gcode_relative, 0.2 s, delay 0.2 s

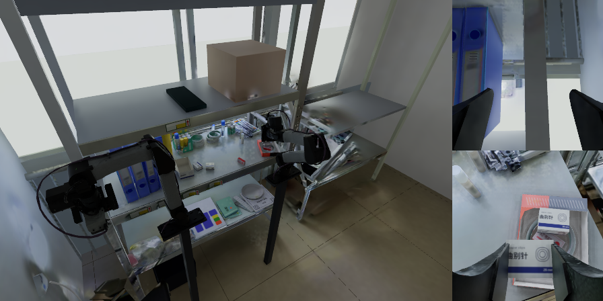R 250 -376 111, 84 -32 -44, -37 -93 -3, 44. L 112 597 233, 48 2 -87, 1 100 2, 87. Camera -678 503 901, 69 -43 -58, -53 -85 0

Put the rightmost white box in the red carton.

T1 G91 G1 X-1.5 Y-12.5 Z-14.6 A0.1 B0.4 C-2.5 S32.8
